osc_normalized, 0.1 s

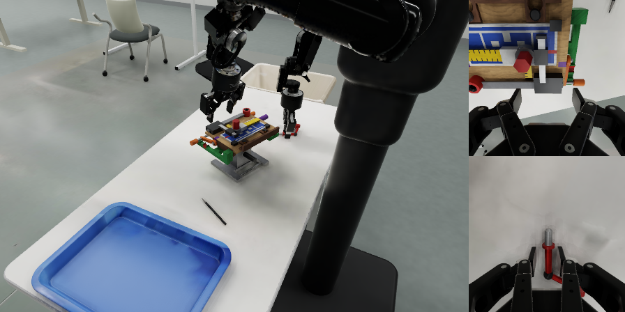R 284 -179 14, 1 3 -100, 51 -86 -2, 32. L 393 107 196, 24 -10 -97, 29 96 -2, 73. Camera -76 807 677, 41 -69 -60, -86 -52 1

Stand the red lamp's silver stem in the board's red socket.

[-0.003, 0.005, 0.006, 0.000, 0.000, 0.000, 1.00, 0.000, 0.000, 0.000, 0.000, 0.000, 0.000, -0.67]
